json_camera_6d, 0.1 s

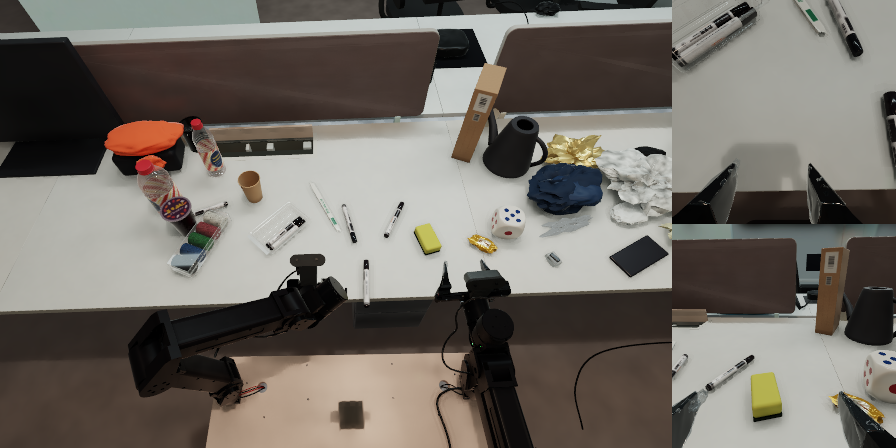R 312 103 886, -7 -84 54, 100 -8 2, 88. L -59 151 943, 1 -23 97, 100 -2 -1, 43. Camera 969, -2 -54 -84
{"right": {"position": [0.312, 0.103, 0.886], "rotation": [-0.025, -0.539, -0.842, 0.997, -0.077, 0.019], "gripper": 0.088}, "left": {"position": [-0.059, 0.151, 0.943], "rotation": [-0.026, -0.974, -0.227, 1.000, -0.023, -0.015], "gripper": 0.043}}

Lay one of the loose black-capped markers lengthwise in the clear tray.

{"right": {"position": [0.312, 0.103, 0.886], "rotation": [-0.025, -0.539, -0.842, 0.997, -0.077, 0.019], "gripper": 0.088}, "left": {"position": [0.001, 0.161, 0.952], "rotation": [0.004, -1.000, 0.014, 1.000, 0.004, -0.022], "gripper": 0.042}}
